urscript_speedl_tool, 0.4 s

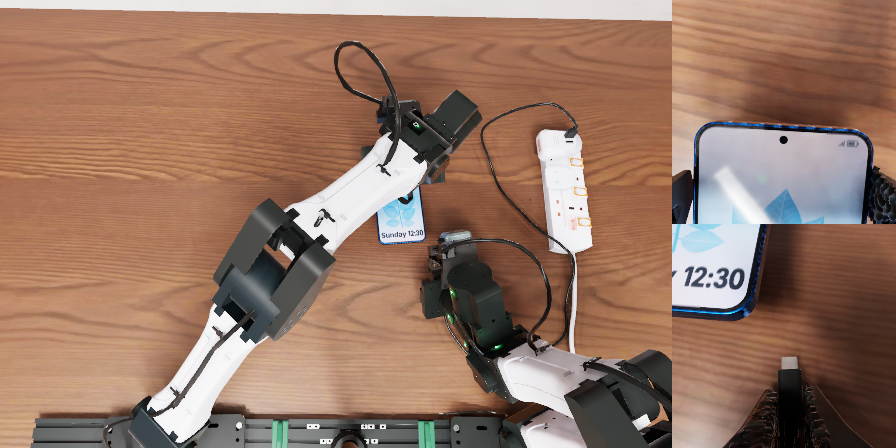R 182 884 238, -19 66 72, 97 3 22, 10. L 115 844 392, -5 92 39, 99 0 11, 76. Camera 898, 2 94 33, 100 -2 0

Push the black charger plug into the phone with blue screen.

speedl(in_tool([0.001, 0.003, 0.000, 0.00, 0.00, 0.02]), a=5) # right
rq_move(255) # right
speedl(in_tool([0.007, 0.063, 0.040, 0.03, -0.05, -0.06]), a=5) # left
rq_move(155) # left
